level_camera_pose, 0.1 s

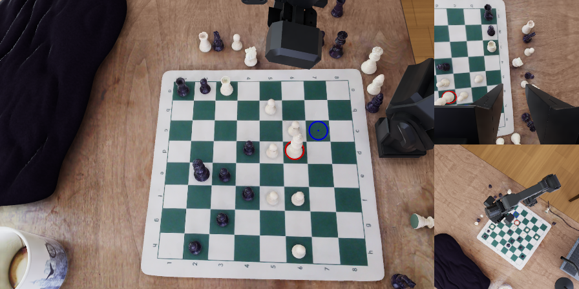R 49 418 346, -28 94 17, 12 -15 98, 24. Camera 578, -8 93 37, 100 8 0
R512604337472594517512485598024

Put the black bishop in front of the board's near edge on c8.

R524617345489599512521490597025
